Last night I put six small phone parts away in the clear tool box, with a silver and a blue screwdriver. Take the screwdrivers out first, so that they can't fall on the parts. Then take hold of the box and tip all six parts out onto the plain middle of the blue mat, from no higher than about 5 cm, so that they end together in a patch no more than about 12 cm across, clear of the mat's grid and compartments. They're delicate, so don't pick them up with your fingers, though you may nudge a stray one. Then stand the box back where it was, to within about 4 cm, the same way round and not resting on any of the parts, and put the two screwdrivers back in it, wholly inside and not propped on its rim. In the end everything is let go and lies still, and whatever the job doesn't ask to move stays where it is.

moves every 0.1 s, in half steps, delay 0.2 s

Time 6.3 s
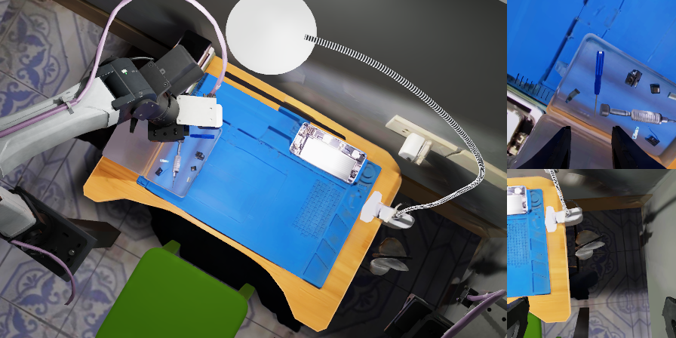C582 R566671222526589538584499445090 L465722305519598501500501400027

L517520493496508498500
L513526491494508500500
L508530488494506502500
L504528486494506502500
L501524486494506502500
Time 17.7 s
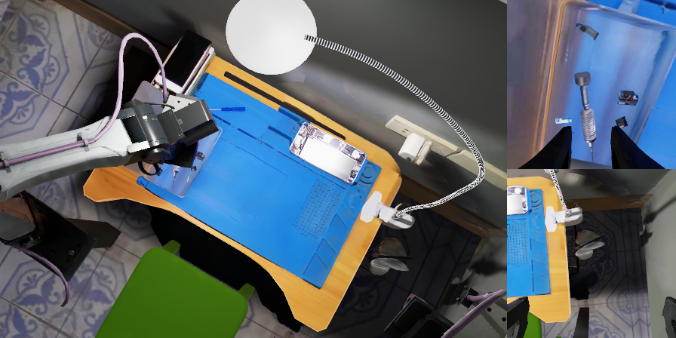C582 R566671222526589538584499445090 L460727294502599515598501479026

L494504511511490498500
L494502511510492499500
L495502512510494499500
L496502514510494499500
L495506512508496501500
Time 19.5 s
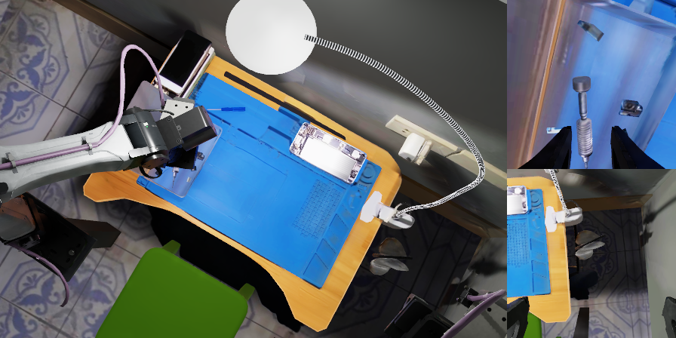C582 R566671222526589538584499445090 L460732294504598517599498483026

L493494507505498503500
L496496504
L500496503
L499496501
L499496501
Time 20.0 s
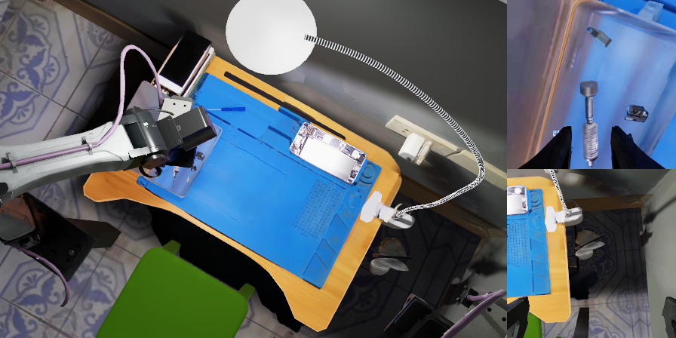C582 R566671222526589538584499445090 L459731295502598519599501485026

L500496500
L500496500
L500496500
L500496500
L500496500
L499496501
hold
L501504501
L501512501
L501526501501498499500
L500542500
L499554499
L501556501
L505548503
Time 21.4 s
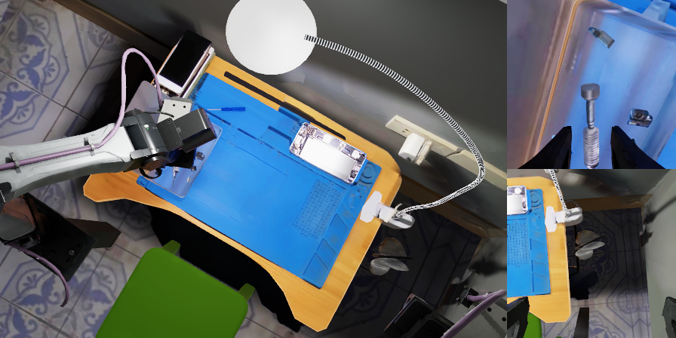C582 R566671222526589538584499445090 L458735295502598520599501485026

L507538505
L507528505
L504522502
R490506506500500500460 L501518501
R478510511500500500460 L499516501
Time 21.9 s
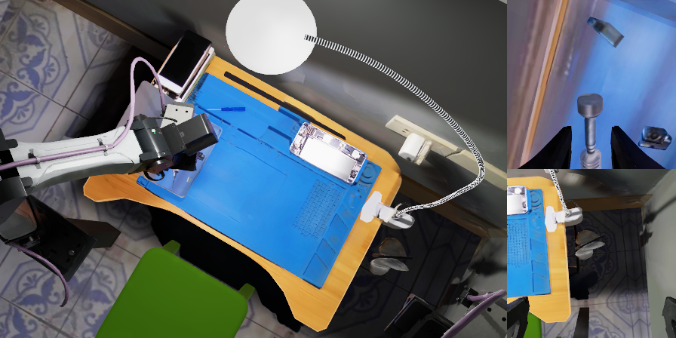C582 R566671222526589538584499445090 L459741295502598520599501486026

R456522523503500500460 L497514500499500501473
R440526532506500498477 L497514500499500501473
R447518528507504496487 L496514498499500501490
R450514531510508496500 L496514498499500501494
R453518534512510495500 L496514498499500501494
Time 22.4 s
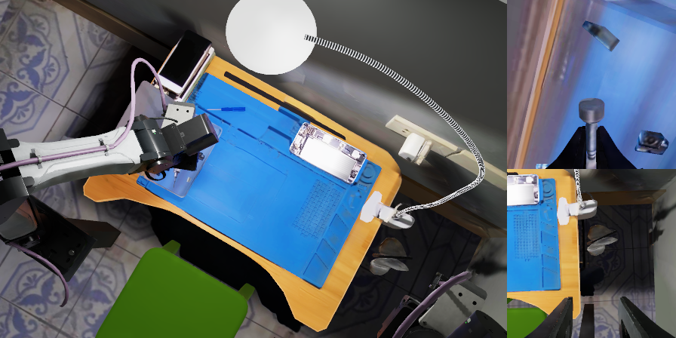C582 R556677226521590538587501450028 L459741296503598521599500486006

R442526540510510496500 L496514498497500503494
R463514527510510496500 L496514498
R467510529512512495500 L497504500
R463514533512512495500 L500496500
R444522539512508495500 L500488500
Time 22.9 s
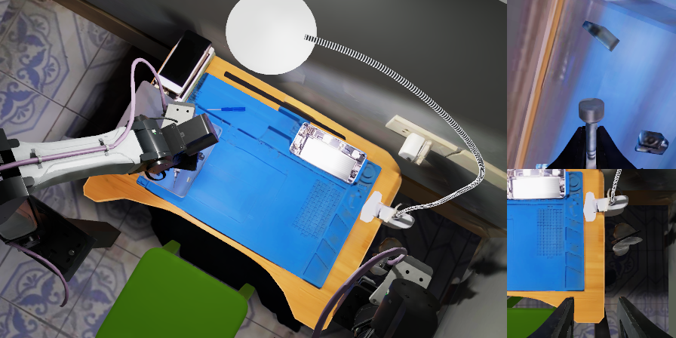C582 R545683232521589540586502450028 L459741296503598521599500486006

R463514530510510496500 L500488500
R466514530510514496500 L505468503
R461516534512514495500 L507450505
R444528542510510496500 L510432505
R463522533509510498500 L505442503
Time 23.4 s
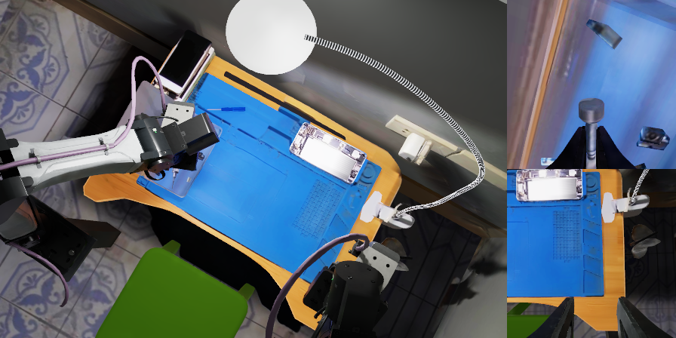C582 R531688239522587544587503451028 L459738296501598520599502486006

R467520535509512498500 L501428501
R461520540510512496500 L497414500
R442530543510508496500 L500396503
R461524534507508496500 L499416501
R464522535510510496500 L486424502500502497495
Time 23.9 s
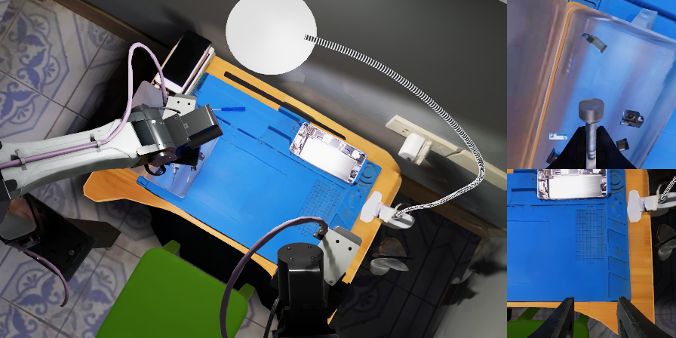C582 R521693245521587545587504452028 L461728297501598520599502486006

R459520539511510498500 L473432505499506501495
R441528545510506496500 L469422514497508500495
R458522534509508498500 L479430516500506497495
R461522534510508496500 L469438522499510496495
R457518538513510497500 L456446526497516497495
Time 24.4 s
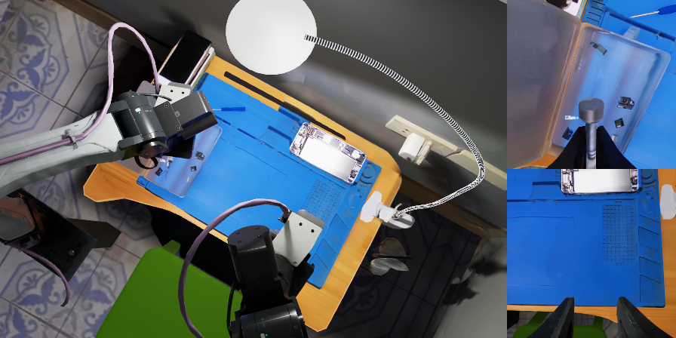C582 R509700251521586547588505452028 L458715299501598520599502484006

R441528545510506496500 L444444536497520497495
R457520536509506498500 L460452527499518496495
R458512540511508498500 L463454527499522493495
R452502548517508498500 L458456531499526493495
R434510555517506498500 L446452542499528493495
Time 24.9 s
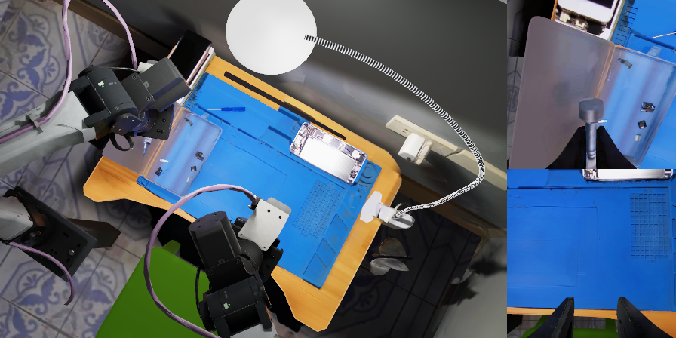C582 R500707255522586546587504452028 L449710305501598520598504479006

R452506545514506498500 L460458533501522492495
R453506544514506498500 L463458530501526492495
R450504547516508500500 L463456533501530492495
R434512555516506500500 L452450542501530492495
R451510541513506499500 L464454535502524490495
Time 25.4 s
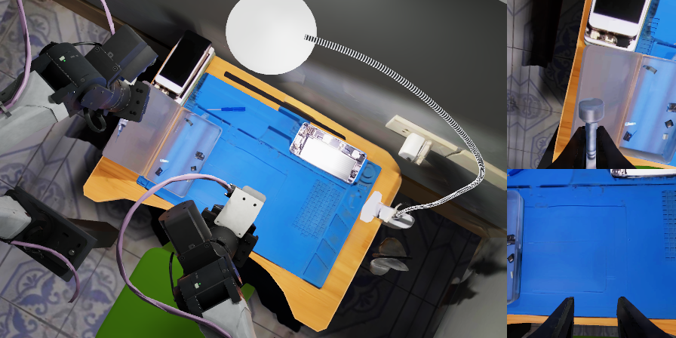C582 R489712262522584550588506452028 L439706313502598518595503469006

R454510541513506499500 L471456528502526490495
R449510542514506498500 L473458524502528490495
R433514554514504498500 L467456532502528490495
R449512539513504497500 L474462525503520492495
R460518533511504498500 L485470516503518492495
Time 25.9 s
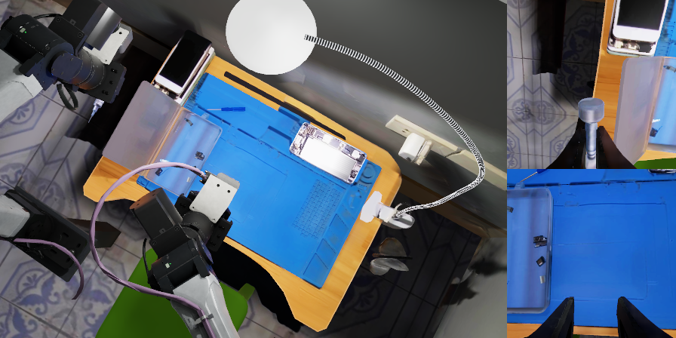C582 R475719270521583552588508453028 L428701322505598517591503459006

R468518531511506498500 L495476510502518493495
R464522535511506498500 L495476510501514492495
R468518531510504496500 L498476513502510490495
R479516521510504496500 L502482509501508492495
R487512519510504496500 L507486505501508492495
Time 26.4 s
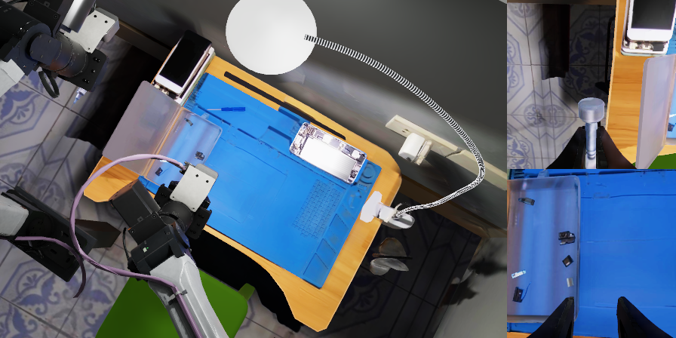C582 R469725273521582553588508453028 L425698324506598517589503454006

R492512518510504496500 L508488503502506493495
R492516515507504496500 L510488505502504493495
R494516511507504496500 L510488505502504493495
R495512510507504496500 L510488505502504493495
R497510508507504496500 L510488505502504493495
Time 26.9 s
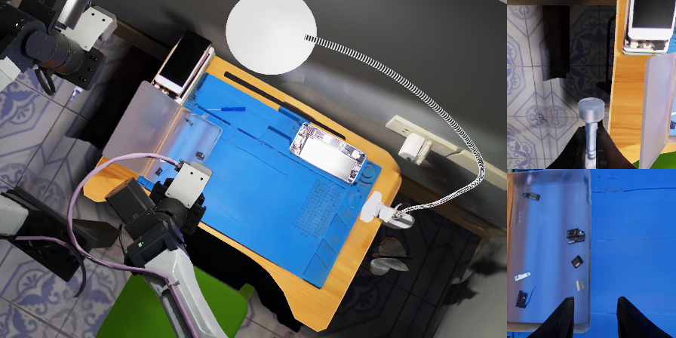C582 R467728275521581555588510453028 L425698324506598517588503452006

R500516506506504495500 L510488505502502493495
R503520503503504495500 L510488505502502493495
R506520500502502493500 L508490503502502493495
R506516498502502493500 L507492502502502493495
R506512498502502493500 L507492502500502494495
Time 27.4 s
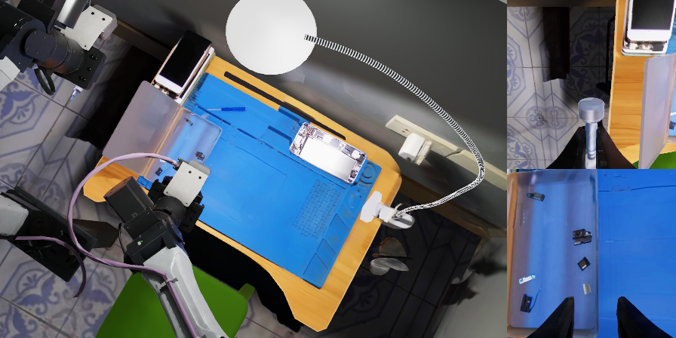C582 R466730277520580556587512453028 L425698324507598517588503452006

R506510498502502493500 L507492502500502494495
R506510498502502493500 L505492503500502494495
R507510499502502493500 L507492505502502493495
R506510498502502493500 L507492505502502493495
R507510496501502492500 L507492505502502493495
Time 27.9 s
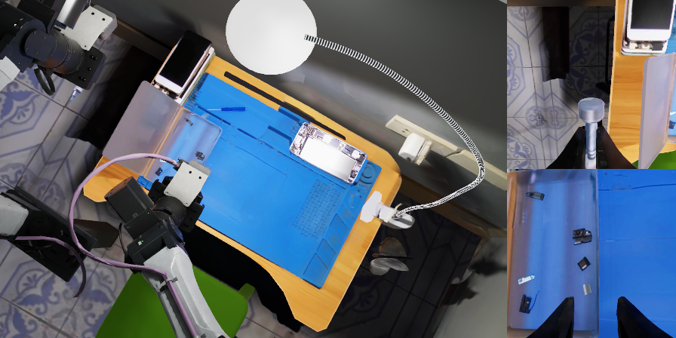C582 R466730277519580556587512453028 L425698324507598517588502452006

R507510496501502492500 L505492503500502494495
R507510496501502492500 L505492503500502494495
R507510496501502492500 L505494503
R507510496501502492500 L504494504
R507510496501502492500 L503496503
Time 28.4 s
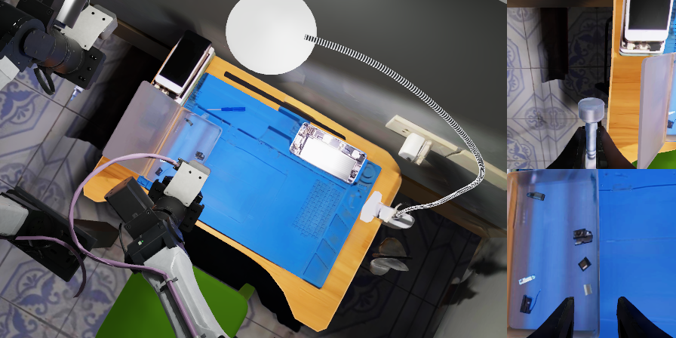C582 R466730277519580557587512453028 L426697324508598517587501451006

R507510496502502493500 L503496503
R506506498 L503496503
R504504499 L503496503
L503496503
L503496503
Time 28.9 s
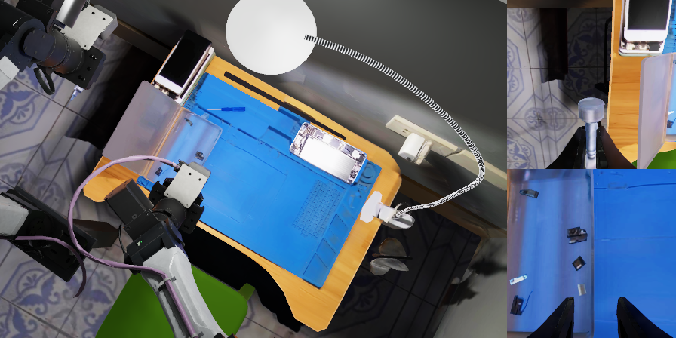C582 R467731276522579557587509452028 L426697324508598517587501451006

L504496502
L504496502
L501498501
hold
hold
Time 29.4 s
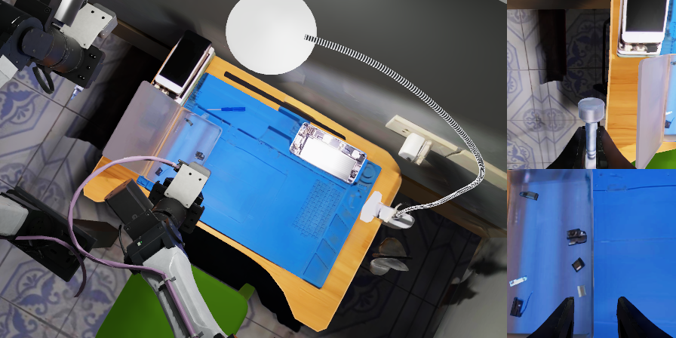C582 R467731276523579557587510452028 L426697325509598517587500451006

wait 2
R500504500
R497508500
R497516500
R496520501
R497518500500498500500
R497516503
R497512503
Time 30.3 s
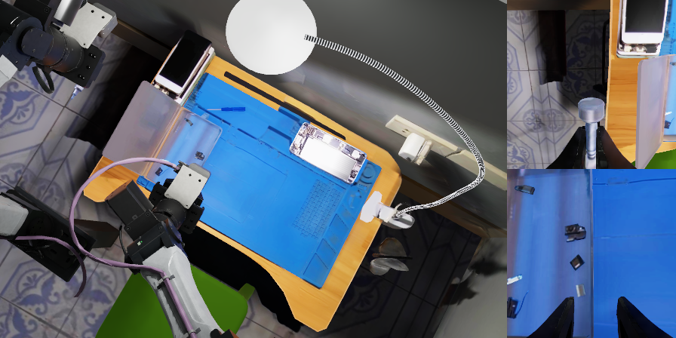C582 R466734276523579557587509452028 L426697325510598517587500451006

R496512504
R497512503
R497512503
R497506503
hold
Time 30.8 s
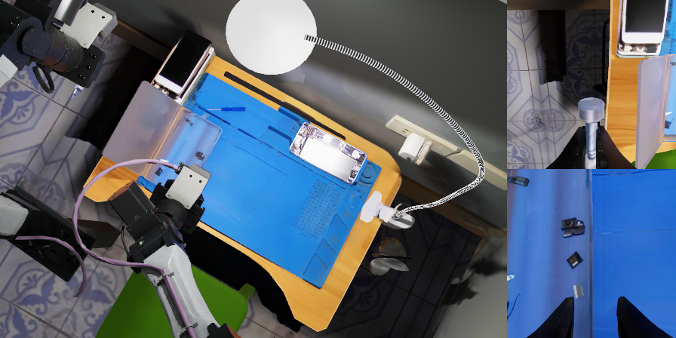C582 R466737276523579557587509452028 L426697325509598517587500451006

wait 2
R497500500
R497504500
R497508500
R497512500
R499514501
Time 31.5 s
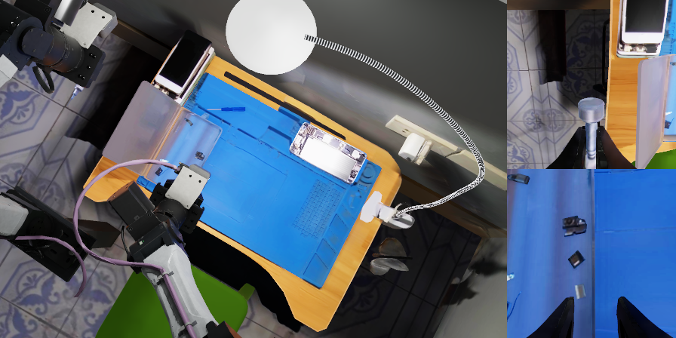C582 R466738276522579557587510452028 L426697325509598517587500451006

R499516501
R499512501
R500510500
R500508497
R500508497
